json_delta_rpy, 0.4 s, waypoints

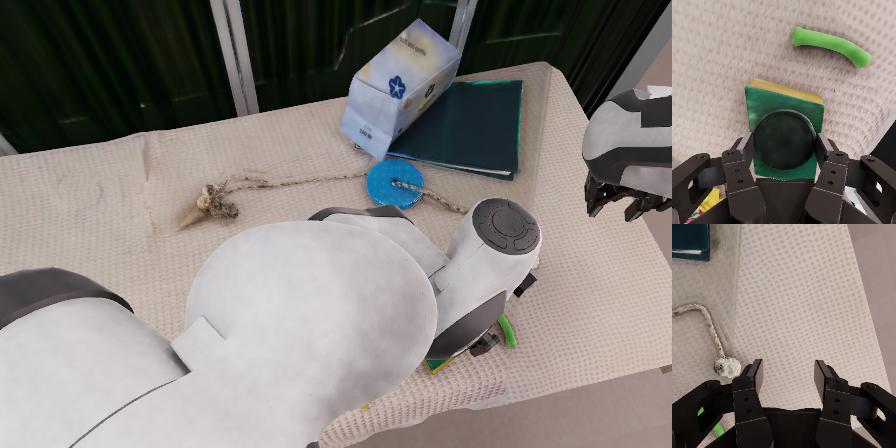R 406 -486 132, 0 0 -100, -36 -93 0, 46. L 306 -204 50, -1 0 -100, -90 -44 1, 54. Camera 108 12 851, 45 -10 -89, -22 -98 0

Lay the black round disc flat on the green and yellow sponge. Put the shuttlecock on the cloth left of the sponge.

{"right": {"position": {"x": 0.8, "y": -0.3, "z": -0.5}, "rotation": {"roll": -0.1, "pitch": 0.1, "yaw": 0.1}}, "left": {"position": {"x": 1.5, "y": 0.0, "z": -8.8}, "rotation": {"roll": -0.1, "pitch": -0.5, "yaw": 0.1}, "grip": 0.16}}
